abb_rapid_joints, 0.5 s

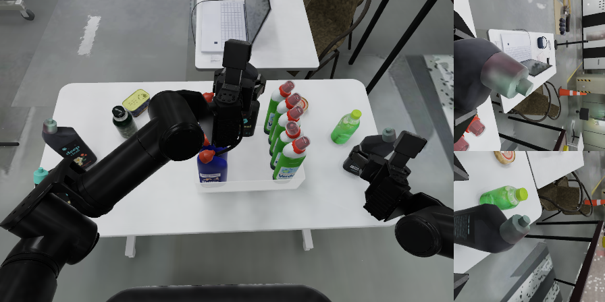R joints 81 -109 -32 -114 -107 -32 -52, 484 -443 188, 74 -39 -54, -47 -88 0, 104. L joints -54 13 -53 -93 74 39 58, 621 -66 348, 88 -23 -42, -25 -97 1, 78. Camera 146 -7 851, 47 -3 -88, -2 -100 2
T_ROB_R: MoveAbsJ [81.4,-108.8,-32.3,-113.8,-107.2,-32.2,-52.0], vmax, fine, tool0;
T_ROB_R: g_MoveTo 103.8;
T_ROB_L: MoveAbsJ [-53.8,13.1,-53.0,-92.7,74.2,38.9,58.3], vmax, fine, tool0;
T_ROB_L: g_MoveTo 78.1;

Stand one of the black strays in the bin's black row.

T_ROB_R: g_MoveTo 104.4;
T_ROB_L: MoveAbsJ [-51.3,11.8,-60.7,-87.2,69.1,30.6,52.9], vmax, fine, tool0;
T_ROB_L: g_MoveTo 36.9;
